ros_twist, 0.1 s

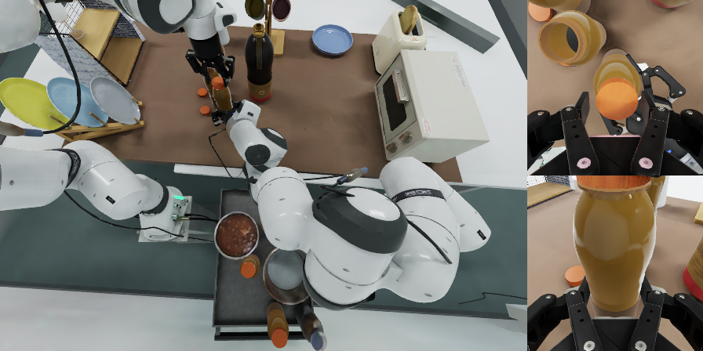R 364 177 84, 78 47 -41, 51 -86 -1, 60. L 360 178 206, 0 0 -100, -13 -99 0, 57. Camera -119 -9 702, 32 2 -95, 7 -100 0

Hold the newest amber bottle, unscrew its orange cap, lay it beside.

right_twist: {linear: {x: 0.002, y: -0.005, z: -0.003}, angular: {x: 0.00, y: 0.00, z: 0.00}}
right_gripper: {position: 0.020}
left_twist: {linear: {x: 0.000, y: 0.000, z: 0.000}, angular: {x: 0.00, y: -0.06, z: 0.00}}
left_gripper: {position: 0.015}
